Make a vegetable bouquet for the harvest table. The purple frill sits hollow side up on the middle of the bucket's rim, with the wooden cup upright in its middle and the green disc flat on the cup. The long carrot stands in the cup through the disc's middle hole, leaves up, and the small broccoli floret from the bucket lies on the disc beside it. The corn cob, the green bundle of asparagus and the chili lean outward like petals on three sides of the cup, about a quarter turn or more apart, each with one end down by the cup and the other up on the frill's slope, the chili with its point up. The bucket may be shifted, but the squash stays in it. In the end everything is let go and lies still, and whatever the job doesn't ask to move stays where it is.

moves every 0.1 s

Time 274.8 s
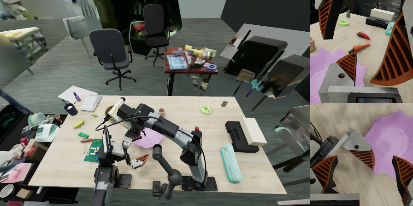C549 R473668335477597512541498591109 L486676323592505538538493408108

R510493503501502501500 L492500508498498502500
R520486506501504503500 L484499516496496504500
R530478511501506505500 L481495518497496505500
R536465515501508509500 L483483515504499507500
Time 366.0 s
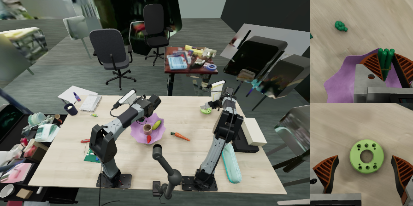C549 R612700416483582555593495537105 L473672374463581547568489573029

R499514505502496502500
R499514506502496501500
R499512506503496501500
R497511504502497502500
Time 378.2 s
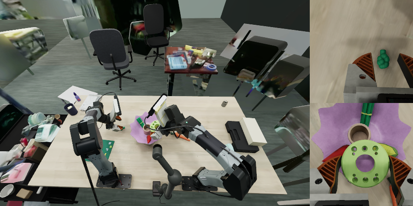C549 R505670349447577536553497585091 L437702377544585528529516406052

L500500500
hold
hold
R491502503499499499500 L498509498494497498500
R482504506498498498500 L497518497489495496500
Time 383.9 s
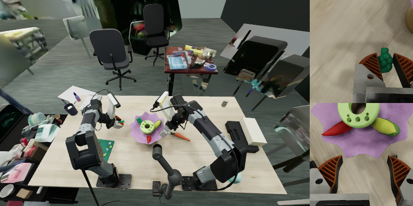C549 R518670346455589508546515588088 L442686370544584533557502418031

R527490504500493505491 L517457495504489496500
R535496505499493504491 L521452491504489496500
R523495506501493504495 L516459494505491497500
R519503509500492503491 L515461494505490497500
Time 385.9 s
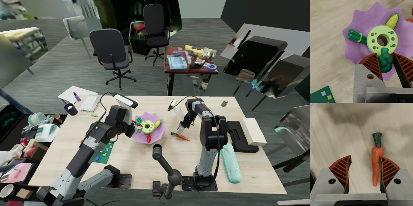C549 R543702357459588476536539585055 L476658346538576553583498444031

R500499508502499502500 L494510500502489499500
R500499508502499502500 L494508499502491500500
R500499508 L494506499503492500500
R501499507 L495505500503493500500
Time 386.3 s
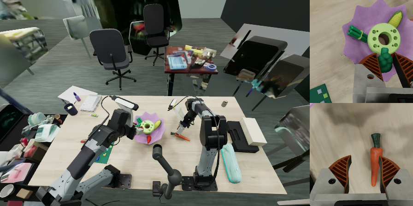C549 R543702357459588477535538585055 L477661346535576555585498448031

R500499505 L495505500502493500500
R499499503 L495504501502493500500
R499499502 L495502501503494500500
L494499501503495500500
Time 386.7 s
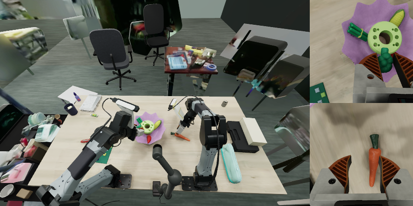C549 R543702358459588477534538586055 L477664345534576556587498451031

L494497501503496500500
L494497502503496500500
L495497502503497500500
L495497501503497500500
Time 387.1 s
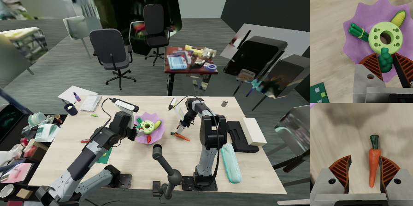C549 R542702359458588478534538586055 L476664345533575557588498452031

L495497501502497500500
L497498501
hold
hold
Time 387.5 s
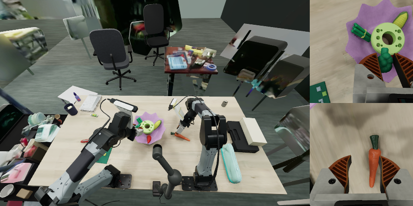C549 R542702359458588478534538586055 L475663345532574559589499454031

hold
hold
R499510503493500499500 L504503509498501501500
R498520506485500498500 L508506517495500502500
R498528504484500498500 L511508524493500504500
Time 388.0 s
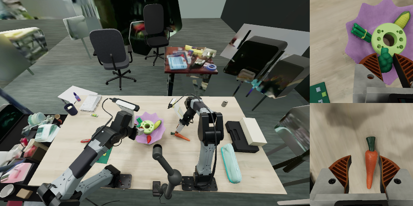C549 R542706361458586471534545583055 L477666348529577556589499454031

R498531500487500498500 L513502527493501503500
R499522498493500499500 L513497528494500503500
R499515498497501499500 L512494527495500502500
R499509499 L508495520496500501500
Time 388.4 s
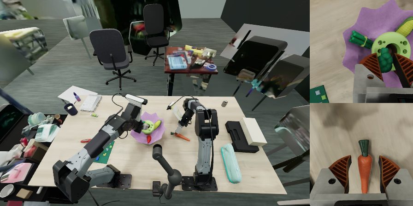C549 R542714362459584464534550579055 L481670356525584548589500454031

R499506496 L505498515496500502500
R499505493 L503497513497500501500
R499504493497500499500 L503497514497500501500
R499504492497500499500 L503498512497500501500
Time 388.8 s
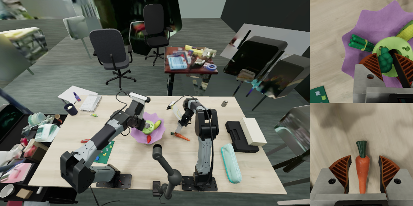C549 R542714363459584465534550580055 L483672359522587544589500455031

R499504493497500499500 L502495510
R500504493497500499500 L501495508
R500503494 L501496507
R500502496 L501499508
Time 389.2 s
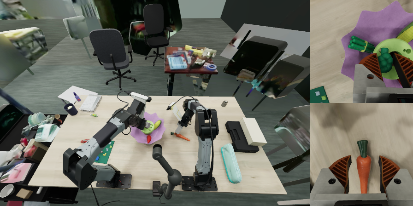C549 R542715361459584464535551579055 L483673360521588543589500455031

R500501498 L501501508
L500502507
L499503505
L498503504
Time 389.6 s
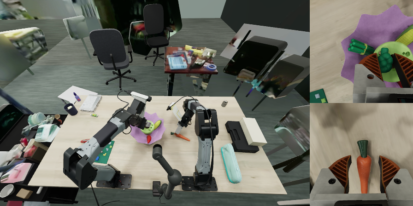C549 R542715361459583464535551578055 L484673361522587544589500455031

L498503503
L498503503
L499502503
L500502502
hold
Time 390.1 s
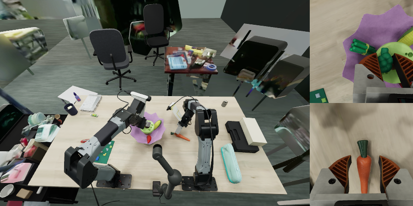C549 R542715361459583464535551578055 L483674361521587544590500456031

hold
hold
hold
hold
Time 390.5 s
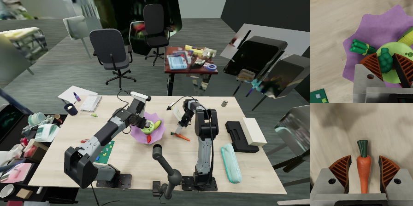C549 R542715361459584464535551578055 L483674361522587544589500455031

R500502499500500500495 L500499501500500500522
R500505499500500500495 L501499501500500500522
R500505499500500500491 L501497500501500500512
R500505501500500500491 L501495500
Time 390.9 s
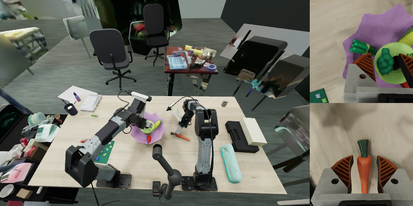C549 R542716360459583463535552578045 L483675362521588543589501455052

R499504502501500500491 L500495500
R499503502501500500491 L501495500
R499501502501500501491 L501495500
R499501502501500501491 L501495500
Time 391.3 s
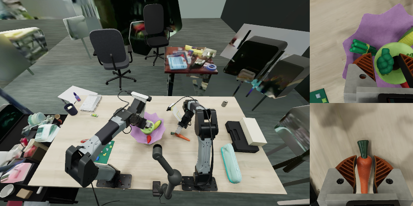C549 R542716360459583462535552578032 L483675362521588543589501455052

R499501502501500500491 L501495500
R499501502501500501491 L501495500
R499501502501500501491 L501495500
R499501501501500500491 L501497500
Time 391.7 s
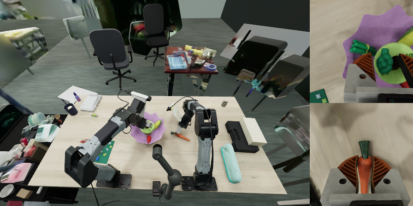C549 R542716360459583462535552578027 L483674362521587543589500455052

R500500501501500500491
R500500500500500500495
R500500500500500500495
R500489500504500501495 L499490497503500498500
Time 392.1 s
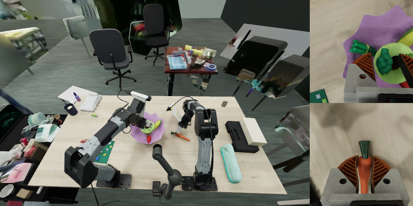C549 R542716360459583462535552578026 L483673362522587544589500455052

R500478499507501502506 L498479495506500496500
R502461494512503508500 L489466491510502494500
R503445491517505514500 L481461489513505493500
R500435492520506518500 L469473489511508494500
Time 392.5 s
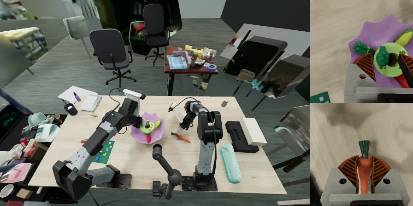C549 R542709356454583470534548581026 L479660360529578556589499454052

R499435496520507519500 L463491487508510496500
R496447496516505517500 L469510487503512498500
R492451494515505517500 L476516484501515499500
R490449492515505517500 L478514482502516498500
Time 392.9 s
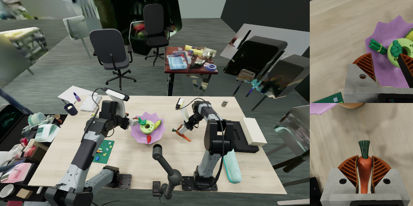C549 R542697354442580484533541585026 L466655359534571562587500451052

R490451493515505515500 L483511482502515497500
R487448494516505516500 L486509481502516497500
R485448493516506517500 L487507482502516496500
R487452494514506516500 L489507484502515496500
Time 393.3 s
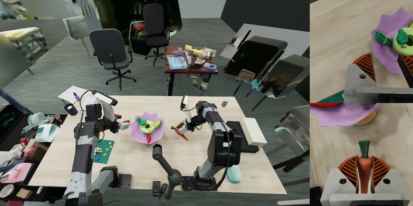C549 R537683351430572499531532590026 L455655353541567562583500445052

R484449493514506517500 L500505490503513496500
R482449492513507518500 L507504495502511497500
R483453491511507517500 L508506497500507497500
R481451490510507517500 L505508498498504497500
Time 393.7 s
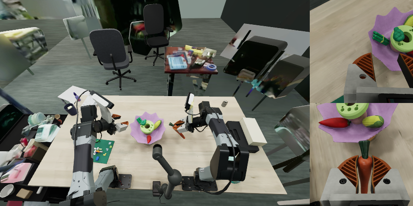C549 R533672351422561514533521592026 L455653352547564561578502438052

R478451490510507518500 L503509498497502497500
R478455488508506517500 L502510498497502497500
R475455484506505518500 L502510498496501497500
R473456484505505518500 L502510498496501498500
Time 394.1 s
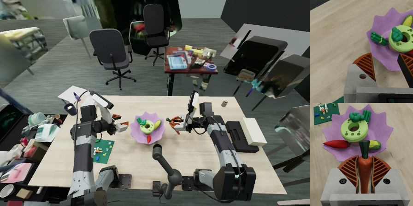C549 R526660352416545529536507593026 L456654352549564560577501436052

R476463483501505516500 L501508499497500499500
R475464482499505517500 L500505500
R474466485500506517500 L500503500
R480475487497505513500
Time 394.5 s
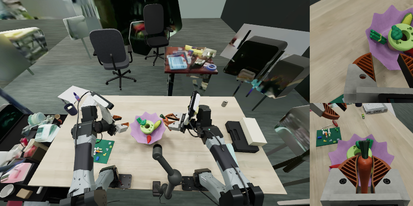C549 R515649349410527535536500593026 L456656352549564558577499436052

R481478491496507513500
R477477498500509514500
R479479498500509512500
R478481503500511513500
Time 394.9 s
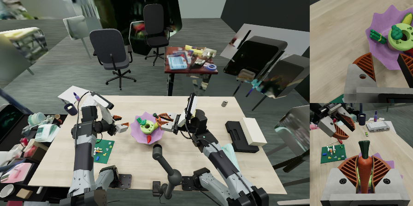C549 R505642346407512536536498593026 L456656352549564558577499436052

R474482509504513514500
R477486511503512513500
R481499519500513511500
R485505523500513510500
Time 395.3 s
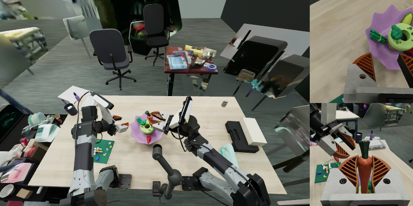C549 R494638347409495540540493591026 L456656352549565558577499436052

R487507521501512509500
R492506518500510507500
R497504517500509506500
R500503515501508506500
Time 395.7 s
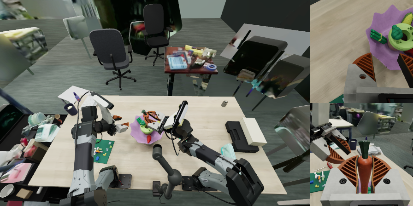C549 R489641351412487545546493589026 L456656352549565559577499437052

R500504512501507505500
R500505511500506504500
R500503510500505504500
R501502510500505504500
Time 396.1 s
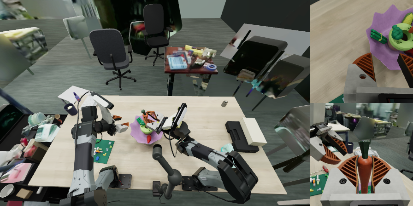C549 R488643353413483547549492587026 L456656352549565559577499437052

R500502509500504504500
R501501508500504504500
R502499506499504503500
R504497505499504502500
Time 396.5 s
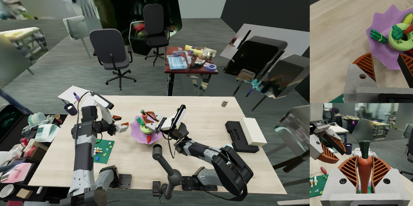C549 R487645354414481547549492587026 L456656352549565559577499437052

R504494505499503502500
R504494504499503502500
R504494504499503502500
R504494504500503502500
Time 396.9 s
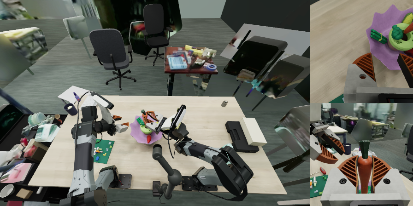C549 R488645355415481549551493586026 L456656352549565559577499437052

R503494502
R502494501
R502495500
R501495499
